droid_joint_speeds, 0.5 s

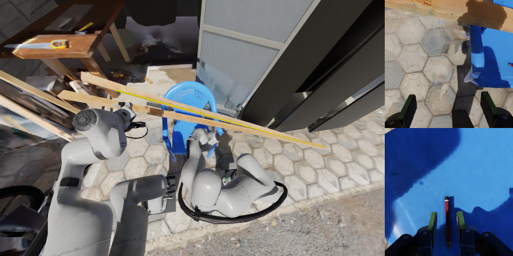R joints 112 65 -61 -146 139 121 -109, 393 -21 4, 30 47 -83, 84 -54 0, 34. L joints 5 -62 7 -162 2 126 10, 344 363 420, 45 0 -89, 0 -100 0, 91. Camera -14 77 1009, 47 -9 -88, -10 -99 5

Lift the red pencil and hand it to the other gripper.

[-0.03, 0.01, 0.01, -0.01, 0.01, -0.04, -0.03, 0.63, 0.00, 0.00, 0.00, 0.00, 0.00, 0.00, 0.00, 0.00]
